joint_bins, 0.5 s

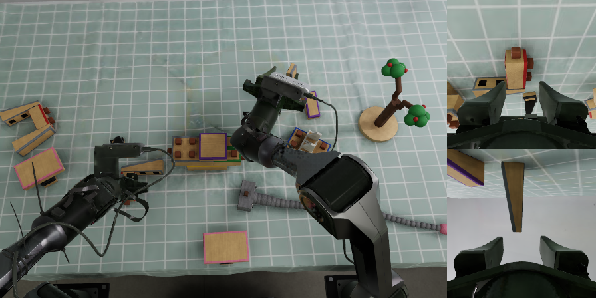R joints 37 123 -70 78 -62 -44, 490 -170 112, 87 -44 -22, 44 90 -4, 48. L joints -31 77 -36 24 36 -48, 252 209 63, 40 5 -92, -1 100 5, 46. Camera 3 -12 856, 38 -1 -93, -3 -100 0

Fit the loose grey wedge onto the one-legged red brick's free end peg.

112 116 109 116 188 100 125 152 160 83 76 179 192 148
